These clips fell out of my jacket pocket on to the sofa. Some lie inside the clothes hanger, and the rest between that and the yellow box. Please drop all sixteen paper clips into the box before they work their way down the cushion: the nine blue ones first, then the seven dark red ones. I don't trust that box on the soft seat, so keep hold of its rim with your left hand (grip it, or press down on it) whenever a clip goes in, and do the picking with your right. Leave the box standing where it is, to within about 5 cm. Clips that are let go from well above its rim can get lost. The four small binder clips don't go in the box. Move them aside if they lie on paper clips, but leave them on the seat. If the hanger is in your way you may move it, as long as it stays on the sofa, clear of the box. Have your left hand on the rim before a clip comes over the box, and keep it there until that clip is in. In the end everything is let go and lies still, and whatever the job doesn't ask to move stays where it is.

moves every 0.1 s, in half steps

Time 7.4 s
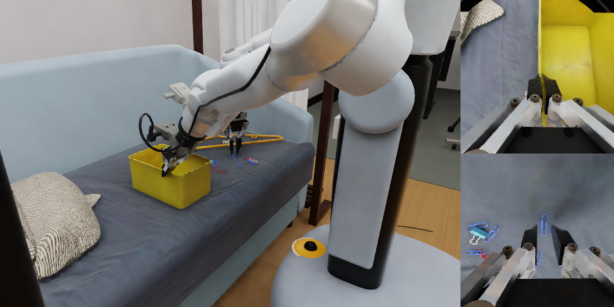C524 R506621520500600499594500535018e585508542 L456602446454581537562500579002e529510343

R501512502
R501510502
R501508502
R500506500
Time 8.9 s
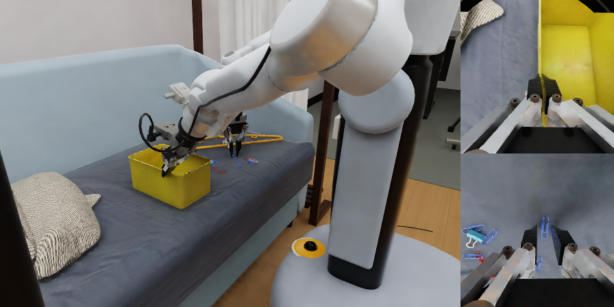C524 R506623520500600500594500535018e585509541 L456602446454581537562500579002e529510343

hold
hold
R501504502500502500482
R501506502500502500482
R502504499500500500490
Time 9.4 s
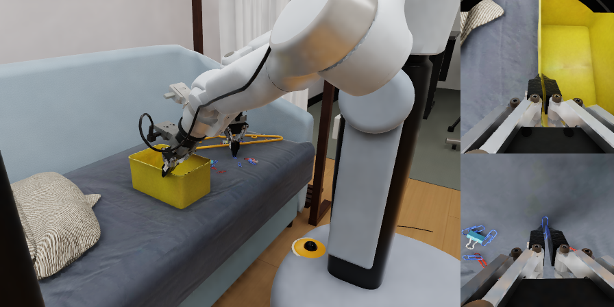C524 R506623520500600500594500534006e585509541 L456602447454581537562500579002e529510343

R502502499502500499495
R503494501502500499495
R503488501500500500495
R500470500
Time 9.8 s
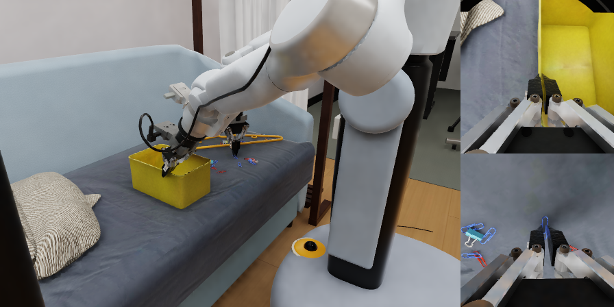C524 R507622520500600500594500535006e585508542 L456602447454581537562500579002e529510343

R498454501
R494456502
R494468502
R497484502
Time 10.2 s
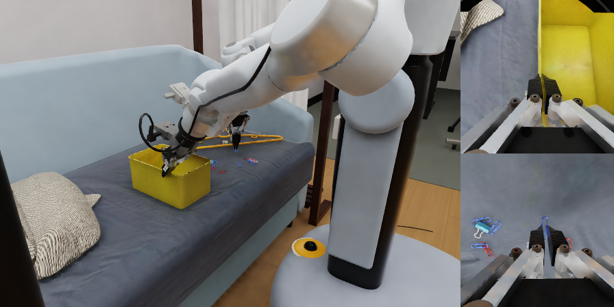C524 R507616520500600500594500535006e586507544 L456602447454581537562500579002e529510343

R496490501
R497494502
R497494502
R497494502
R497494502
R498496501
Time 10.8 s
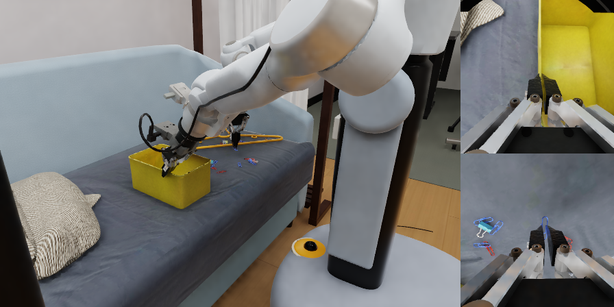C524 R506615520500600500594500535006e586506544 L456602447454581537562500579002e529510343

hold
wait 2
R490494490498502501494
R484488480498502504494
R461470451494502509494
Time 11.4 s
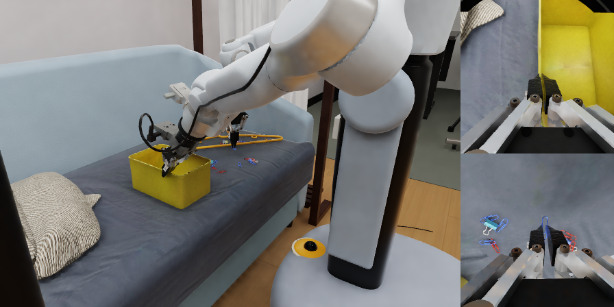C524 R504613518498600499594502533006e585506544 L456602447454581537562500579002e529510343

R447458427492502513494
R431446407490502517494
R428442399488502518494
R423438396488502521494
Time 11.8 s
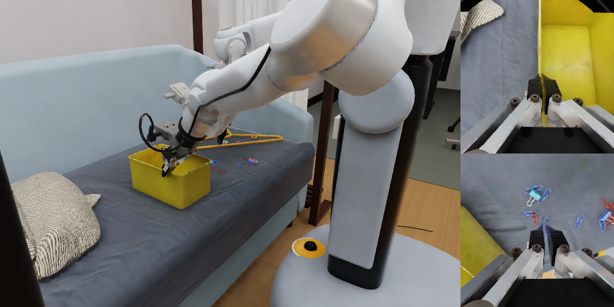C524 R493604503489599494594513530006e582507541 L456602447454581537562500579002e529510343

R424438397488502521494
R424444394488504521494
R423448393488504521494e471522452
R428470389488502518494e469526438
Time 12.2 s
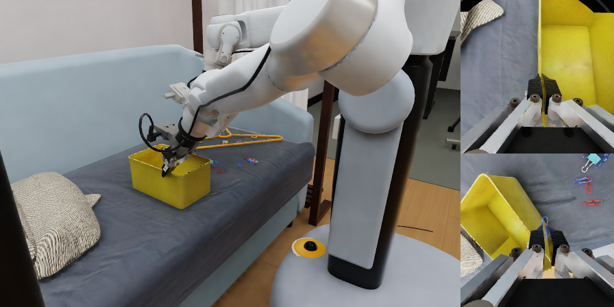C524 R476592481472595485592530525006e576509533 L456602447454581537562500579002e529510343

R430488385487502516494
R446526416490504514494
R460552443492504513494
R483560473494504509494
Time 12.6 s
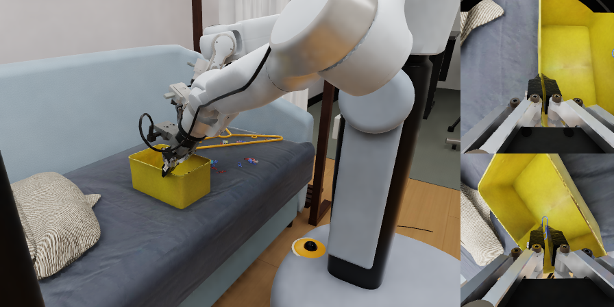C524 R464596466461590480588542520006e572514522 L456602447454581537562500579002e529510343

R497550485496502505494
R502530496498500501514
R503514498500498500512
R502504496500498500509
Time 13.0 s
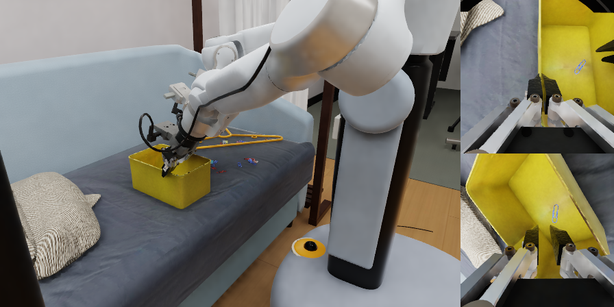C524 R464600465460589479588544519016e573516520 L456602447454581537562500579002e529510343

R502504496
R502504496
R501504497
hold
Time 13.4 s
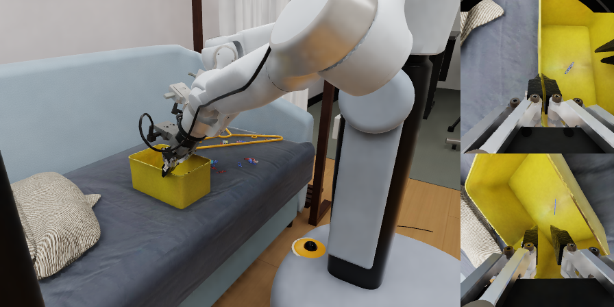C524 R464601465460589479588544519017e573516520 L456602447454581537562500579002e529510343

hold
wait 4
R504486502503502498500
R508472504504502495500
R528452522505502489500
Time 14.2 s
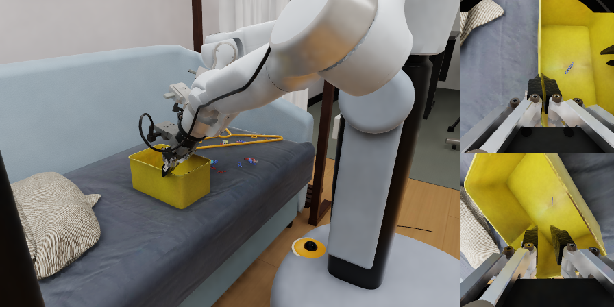C524 R467598465464591481590540520017e573515522 L456602447454581537562500579002e529510343

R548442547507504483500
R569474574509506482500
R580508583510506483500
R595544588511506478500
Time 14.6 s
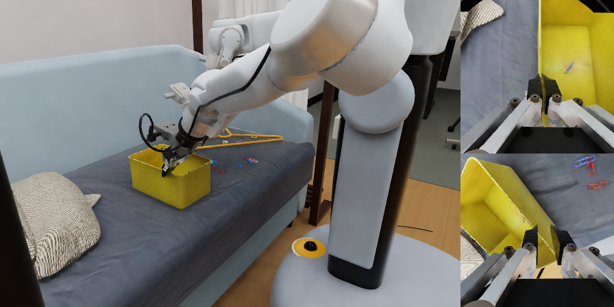C524 R481596479476596488595526519017e577512531 L456602447454581537562500579002e529510343

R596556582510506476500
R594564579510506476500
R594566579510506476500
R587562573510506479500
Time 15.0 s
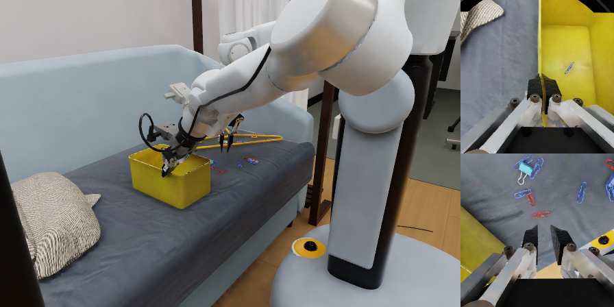C524 R499608495491600496598509516017e584513536 L456602447454581537562500579002e529510343

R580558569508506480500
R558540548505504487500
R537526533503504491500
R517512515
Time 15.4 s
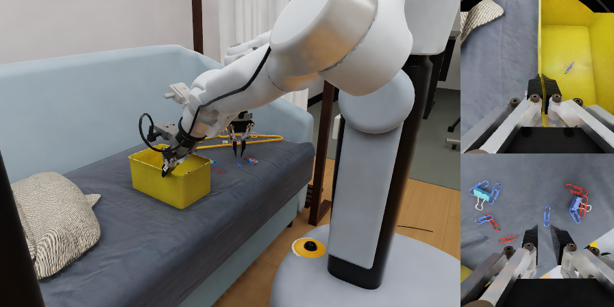C524 R509615503499600500599501514017e587513538 L456602447454581537562500579002e529510343

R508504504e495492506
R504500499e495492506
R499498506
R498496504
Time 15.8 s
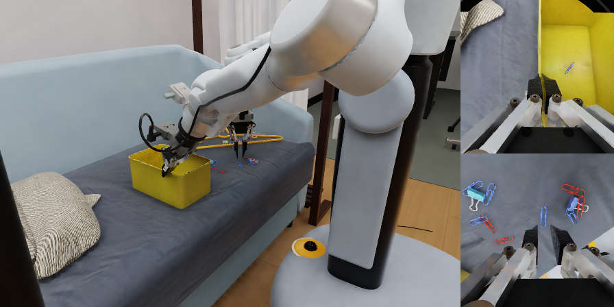C524 R510616503500600500599500514017e587512538 L457602447454581537562500579002e529510343

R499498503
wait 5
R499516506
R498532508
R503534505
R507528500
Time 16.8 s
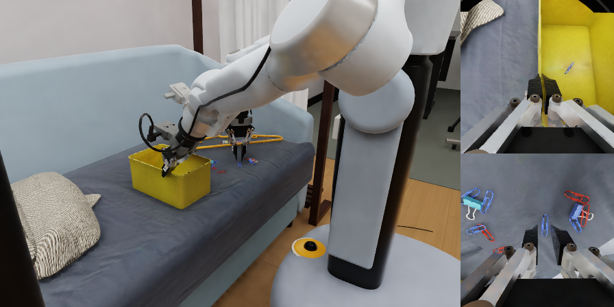C524 R509620505500600500599500513017e587513537 L457602447454581537562500579002e529510343

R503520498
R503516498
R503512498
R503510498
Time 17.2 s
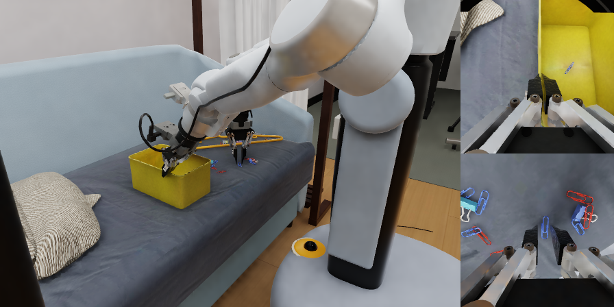C524 R509622505500600499599500513017e587514536 L457602447454581537562500579002e529510343

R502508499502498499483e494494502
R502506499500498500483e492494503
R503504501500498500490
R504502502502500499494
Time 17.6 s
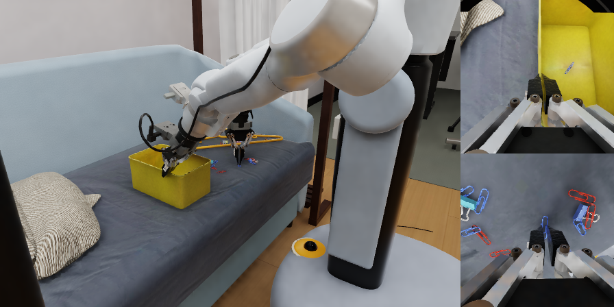C524 R509623505500600499599500514006e586513537 L457602447454581537562500579002e529510343

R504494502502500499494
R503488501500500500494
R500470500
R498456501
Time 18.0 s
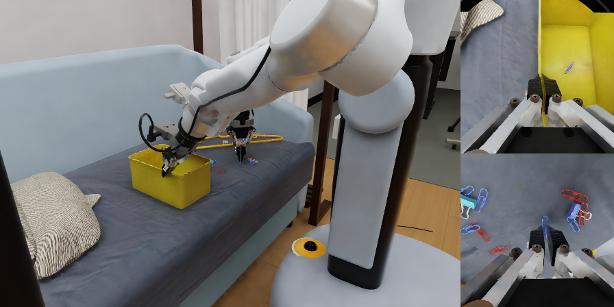C524 R511619505501600500599499514006e586512538 L457602447454581537562500579002e529510343

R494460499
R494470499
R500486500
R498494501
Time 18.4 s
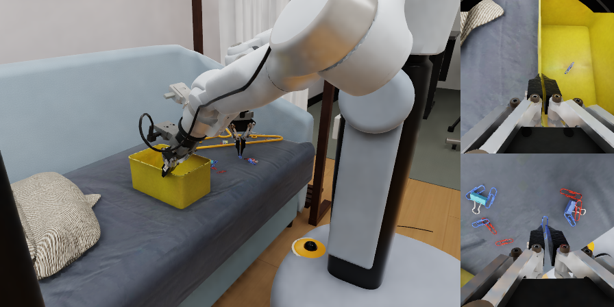C524 R510615505500600500599500514006e587510540 L457602447454581537562500579002e529510343

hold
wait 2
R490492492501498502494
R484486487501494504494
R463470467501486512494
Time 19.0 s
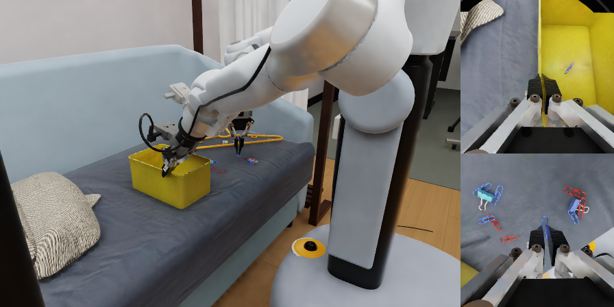C524 R508613503498600500599502516006e586510540 L457602447454581537562500579002e529510343

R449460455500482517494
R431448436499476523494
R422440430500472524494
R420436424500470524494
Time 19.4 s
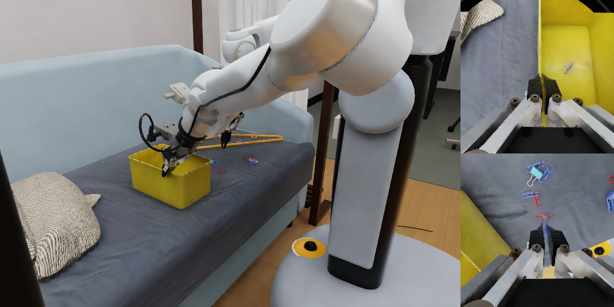C524 R494602492483599498593517532006e581508539 L457602447454581537562500579002e529510343

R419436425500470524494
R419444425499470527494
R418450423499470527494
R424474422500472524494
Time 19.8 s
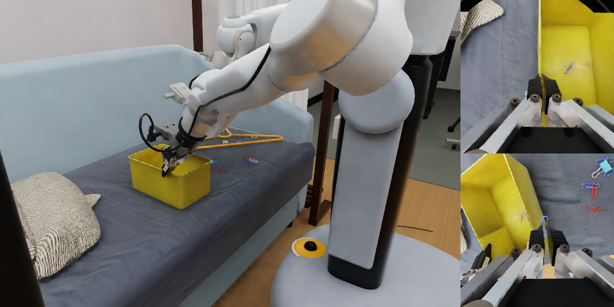C524 R479592479467594493582532548006e575506536 L457602447454581537562500579002e529510343

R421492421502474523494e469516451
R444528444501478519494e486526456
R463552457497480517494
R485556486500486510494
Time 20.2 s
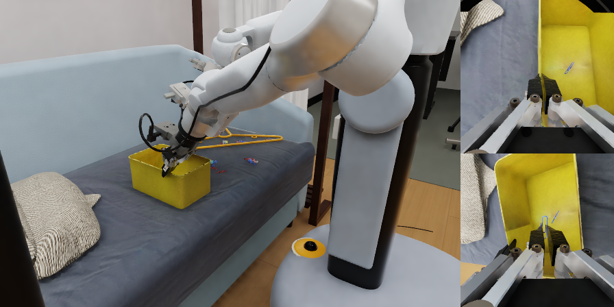C524 R465596467453587486565545561006e571509529 L457602447454581537562500579002e529510343

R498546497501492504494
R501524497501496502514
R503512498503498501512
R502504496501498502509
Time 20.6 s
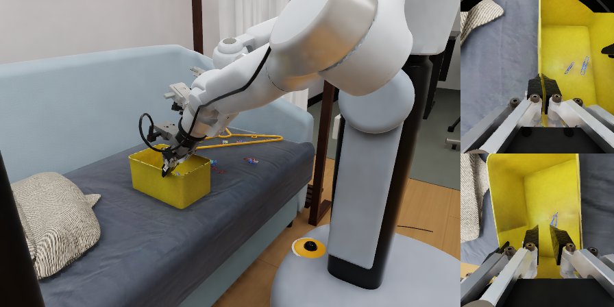C524 R465600467452587485563545563016e572510528 L457602447454581537562500579002e529510343

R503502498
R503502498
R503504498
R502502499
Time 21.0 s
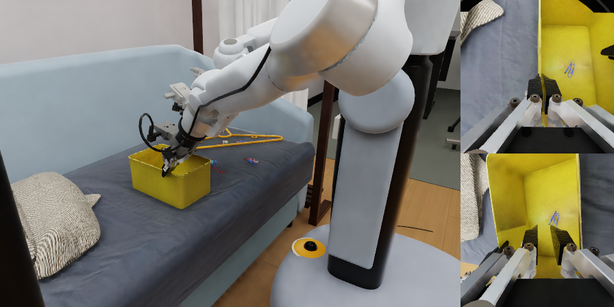C524 R465600466452587485563546563017e572510528 L457602447454581537562500579002e529510343

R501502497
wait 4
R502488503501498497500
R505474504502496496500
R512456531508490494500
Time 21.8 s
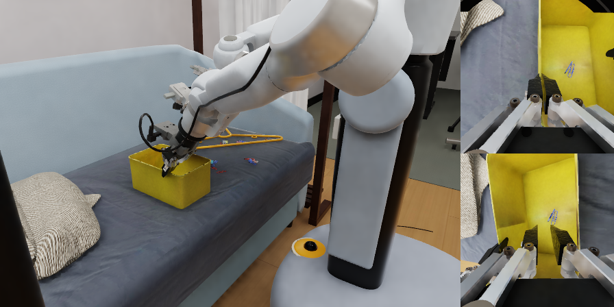C524 R467597467455588485562543566017e572509530 L457602447454581537562500579002e529510343

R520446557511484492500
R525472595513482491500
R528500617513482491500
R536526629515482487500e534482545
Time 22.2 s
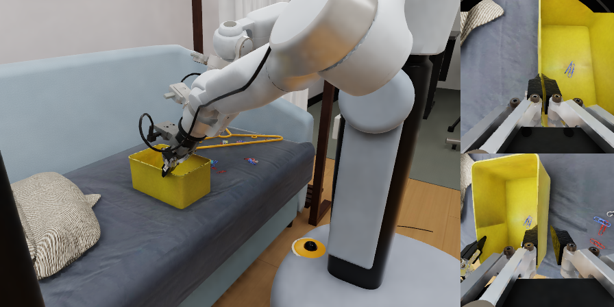C524 R473594484463592487554532578017e574502540 L457602447454581537562500579002e529510343

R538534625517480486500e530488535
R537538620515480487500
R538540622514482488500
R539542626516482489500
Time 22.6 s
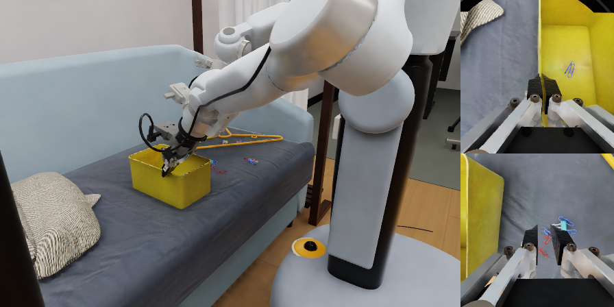C524 R481602507473596492544519588017e579498546 L457602447454581537562500579002e529510343

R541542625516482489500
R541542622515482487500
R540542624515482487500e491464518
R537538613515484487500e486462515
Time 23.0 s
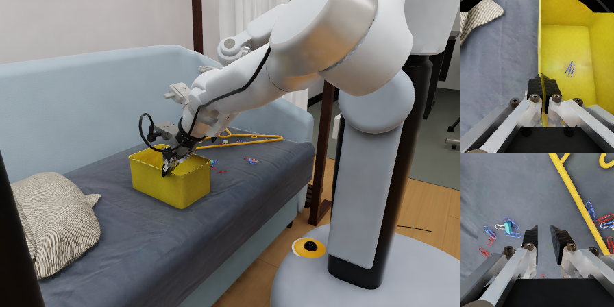C524 R489611529482598498532507595017e579493550 L457602447454581537562500579002e529510343

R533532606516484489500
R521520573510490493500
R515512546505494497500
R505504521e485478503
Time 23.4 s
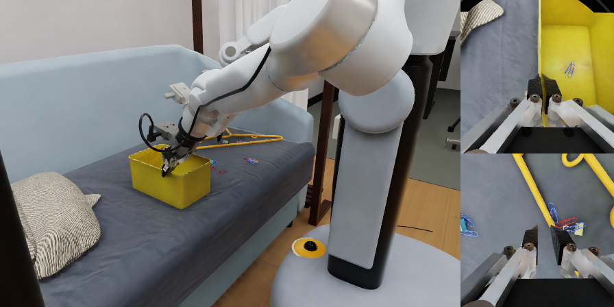C524 R493616542486599503525501597017e578490551 L457602447454581537562500579002e529510343

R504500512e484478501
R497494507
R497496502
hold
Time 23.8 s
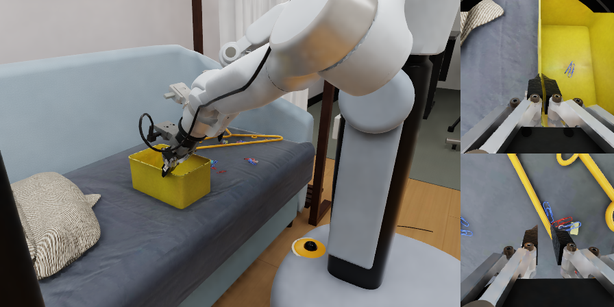C524 R493616543486599503525500597017e576488551 L457602447454581537562500579002e529510343

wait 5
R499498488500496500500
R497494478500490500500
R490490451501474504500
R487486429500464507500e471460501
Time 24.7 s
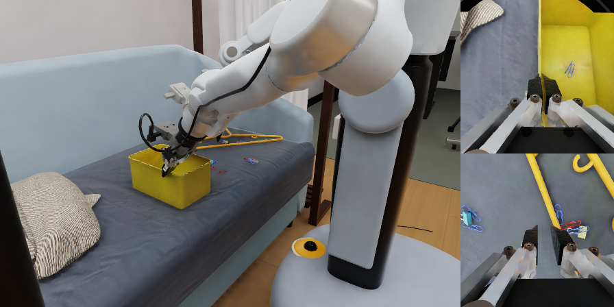C524 R491614536484599502513501599017e575486551 L457602447454581537562500579002e529510343

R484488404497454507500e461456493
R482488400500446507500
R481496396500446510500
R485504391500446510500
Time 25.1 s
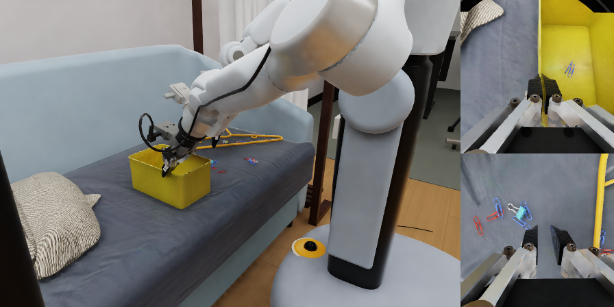C524 R487613516478597494476501597017e568480548 L457602447454581537562500579002e529510343

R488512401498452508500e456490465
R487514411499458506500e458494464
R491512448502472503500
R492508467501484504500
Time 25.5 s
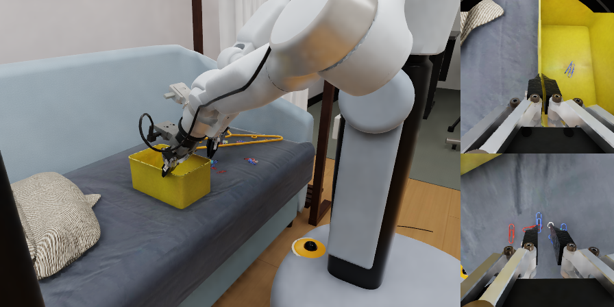C524 R485615501476596487453500588017e561480543 L457602447454581537562500579002e529510343

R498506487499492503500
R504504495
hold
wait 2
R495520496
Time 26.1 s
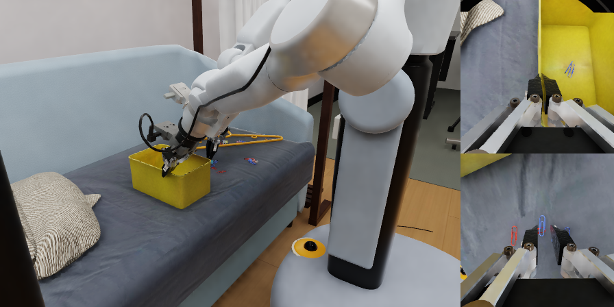C524 R485615500476596486451500587017e561480542 L457602447454581537562500579002e529510343

R490536492502502499500
R494536492
R498526494
R499518498
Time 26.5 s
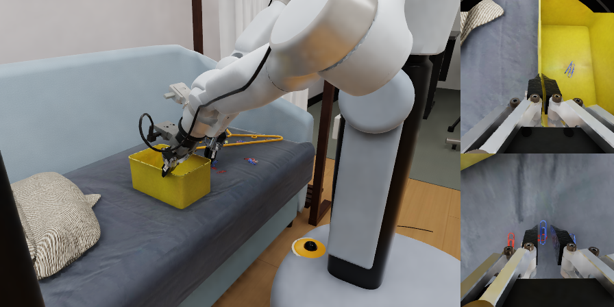C524 R483621499476596487451500587017e559484538 L457602447454581537562500579002e529510343

R499514498
R499510498
R500508500
R500506500500500500483e508512502
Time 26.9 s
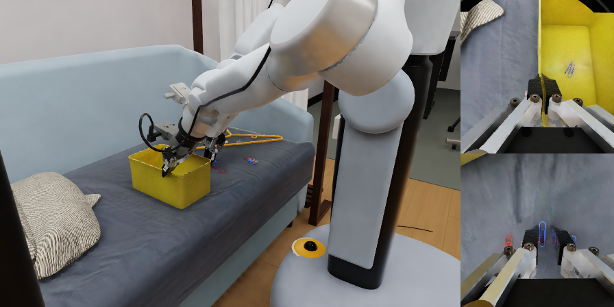C524 R483623499476596487451499587013e559486537 L457602447454581537562500579002e529510343

R501504497500500500483e508512502
R503502498499502498491
R503502498499502498494
R503494498500500500494
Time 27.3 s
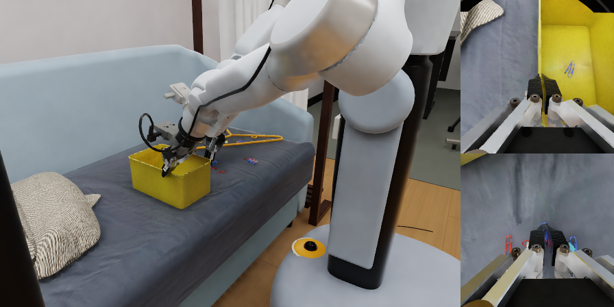C524 R483623499476596487451499587007e560486537 L457602447454581537562500579002e529510343

R502486499500500500494
R500468500
R496452501
R496458501
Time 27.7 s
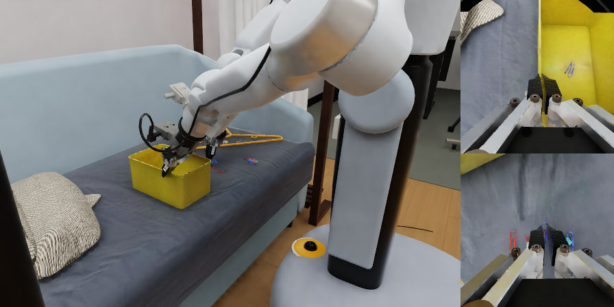C524 R483617499476596487451499587007e560483540 L457602447454581537562500579002e529510343

R496470498
R497484499
R497492499
R498496501
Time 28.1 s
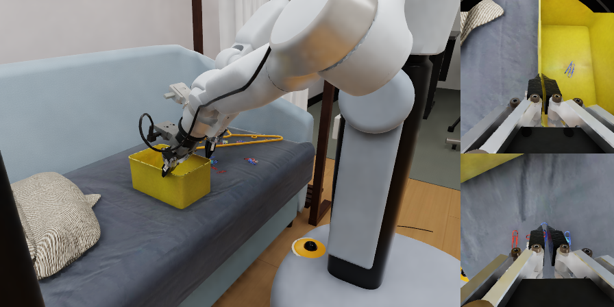C524 R483615499476596487451499587007e561481541 L457602447454581537562500579002e529510343

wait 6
R498486497
R495472493499498503494
R489438484498496508494
R487412478498494511494
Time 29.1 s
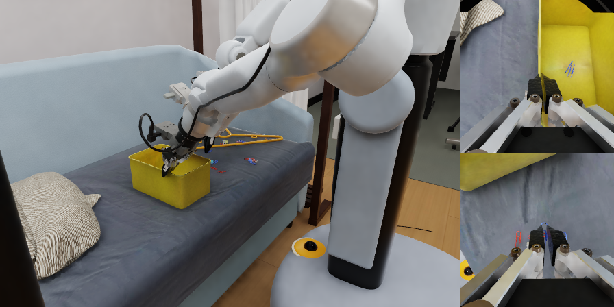C524 R482606497473595487450498587006e562477544 L457602446454581537562500579002e529510343

R481388462496492512494
R476380456497492514494
R466400426499490516494
R462424403499490516494e470470477
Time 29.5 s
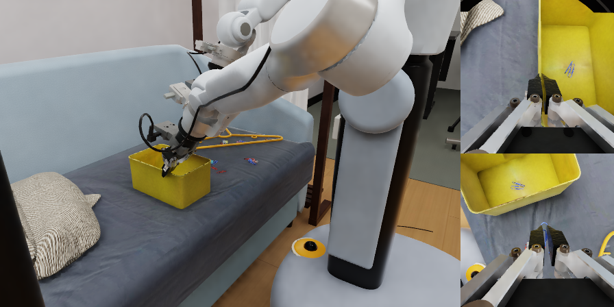C524 R476586487465592485447494584006e562468547 L457602446454581537562500579002e529510343

R461474388496490512494e458502456
R458508390497490514494
R469548427498492511494
R479566452497492509494
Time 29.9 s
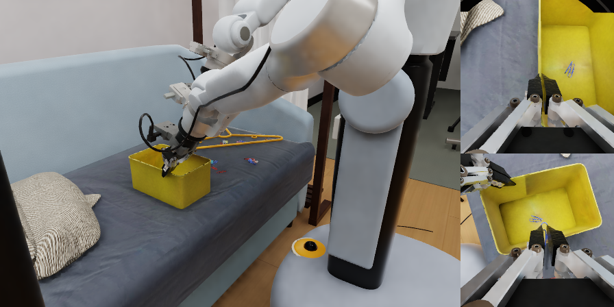C524 R469586469458588480442490581006e555471539 L457602447454581537562500579002e529510343

R483582483500496507494
R488586489499496506494
R493568493e513568476
R496552498501498502494e518560487
